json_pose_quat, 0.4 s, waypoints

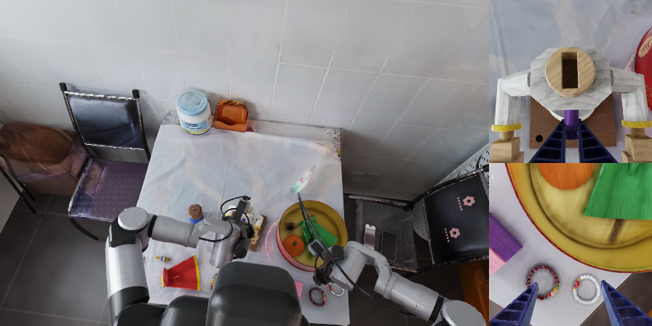R 262 -289 120, 15 7 -99, 66 -75 4, 65. L 400 24 143, 56 -14 -81, -25 -97 0, 13. Camera 28 0 1264, 49 3 -87, 11 -99 2
{"right": {"position": [0.262, -0.289, 0.120], "rotation": [0.007, -0.931, -0.355, -0.081], "gripper": 0.065}, "left": {"position": [0.400, 0.024, 0.143], "rotation": [0.037, 0.945, -0.121, 0.302], "gripper": 0.013}}

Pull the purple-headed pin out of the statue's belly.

{"right": {"position": [0.218, -0.298, 0.101], "rotation": [0.009, -0.950, -0.300, -0.083], "gripper": 0.074}, "left": {"position": [0.400, 0.023, 0.143], "rotation": [0.038, 0.944, -0.128, 0.301], "gripper": 0.007}}
